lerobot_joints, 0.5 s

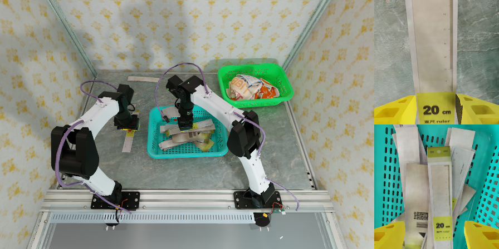R joints 43 128 125 -81 -9 -59, 315 24 128, -4 18 -98, 98 21 0, 56. L joints -5 96 71 -61 -2 -7, 308 265 87, 7 3 -100, -3 -100 -3, 34. Camera -112 3 855, 50 -1 -87, 0 -100 0
{"right_j1.pos": 42.6, "right_j2.pos": 128.1, "right_j3.pos": 124.8, "right_j4.pos": -81.1, "right_j5.pos": -9.0, "right_j6.pos": -58.8, "right_grip.pos": 60, "left_j1.pos": -4.6, "left_j2.pos": 95.9, "left_j3.pos": 70.9, "left_j4.pos": -60.9, "left_j5.pos": -1.8, "left_j6.pos": -6.6, "left_grip.pos": 37}

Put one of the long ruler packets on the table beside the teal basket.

{"right_j1.pos": 46.1, "right_j2.pos": 138.1, "right_j3.pos": 132.0, "right_j4.pos": -81.6, "right_j5.pos": -3.1, "right_j6.pos": -57.7, "right_grip.pos": 59, "left_j1.pos": -3.1, "left_j2.pos": 96.9, "left_j3.pos": 62.1, "left_j4.pos": -46.4, "left_j5.pos": -0.5, "left_j6.pos": -3.2, "left_grip.pos": 31}
